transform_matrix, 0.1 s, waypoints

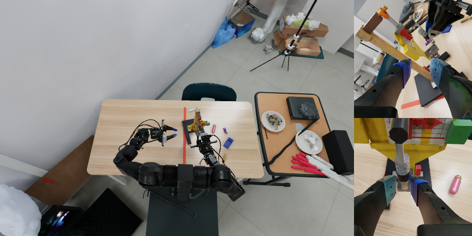R 321 -99 172, 90 24 -38, 26 -96 2, 15. L 301 53 240, 17 -97 -17, -72 0 -70, 22. Camera -160 24 1328, 46 2 -89, 4 -100 0
right matrix: 0.360 0.262 0.895 0.321 0.117 -0.965 0.235 -0.099 0.926 0.020 -0.378 0.172; gripper: 0.015
left matrix: -0.677 -0.715 0.174 0.301 -0.244 -0.005 -0.970 0.053 0.694 -0.699 -0.172 0.240; gripper: 0.022

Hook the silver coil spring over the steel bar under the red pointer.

right matrix: 0.369 0.267 0.890 0.326 0.120 -0.964 0.239 -0.098 0.922 0.019 -0.387 0.171; gripper: 0.000
left matrix: -0.675 -0.717 0.173 0.301 -0.247 -0.001 -0.969 0.053 0.695 -0.697 -0.176 0.240; gripper: 0.023
